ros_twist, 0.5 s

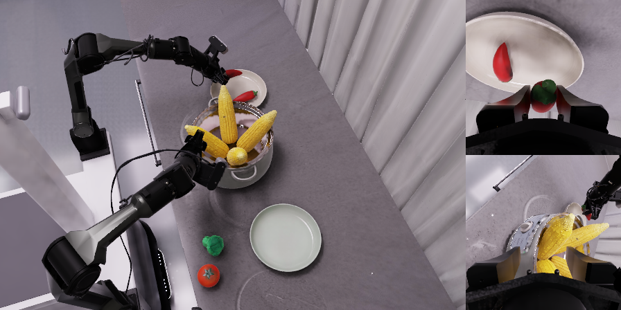R 293 -27 193, 28 69 -67, 58 44 69, 66. L 484 314 86, 60 13 -79, -28 96 -6, 31. Camera 216 -600 1073, 17 51 -84, 95 -32 0

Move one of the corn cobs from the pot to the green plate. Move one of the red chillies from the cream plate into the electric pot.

right_twist: {linear: {x: 0.011, y: 0.022, z: -0.022}, angular: {x: 0.39, y: 0.45, z: -0.11}}
right_gripper: {position: 0.066}
left_twist: {linear: {x: 0.000, y: 0.000, z: 0.000}, angular: {x: 0.00, y: 0.00, z: 0.00}}
left_gripper: {position: 0.000}
